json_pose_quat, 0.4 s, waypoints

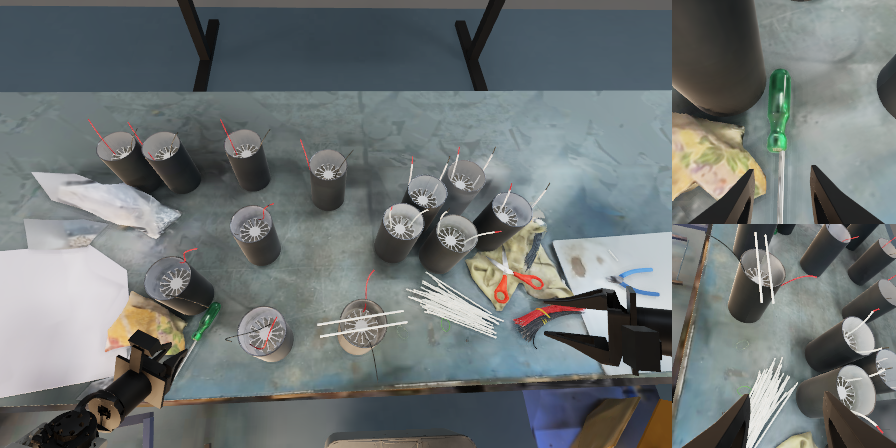R 424 -99 305, 27 77 -58, 91 0 41, 45. L 417 542 81, 63 -30 -71, -43 -90 0, 35. Camera 346 239 795, 44 -4 -90, -3 -100 3
{"right": {"position": [0.424, -0.099, 0.305], "rotation": [0.156, -0.563, -0.689, -0.428], "gripper": 0.045}, "left": {"position": [0.417, 0.542, 0.081], "rotation": [0.085, 0.903, -0.202, 0.370], "gripper": 0.035}}

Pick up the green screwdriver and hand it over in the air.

{"right": {"rotation": [0.157, -0.563, -0.690, -0.428]}, "left": {"position": [0.465, 0.526, 0.026], "rotation": [0.094, 0.896, -0.215, 0.378], "gripper": 0.036}}
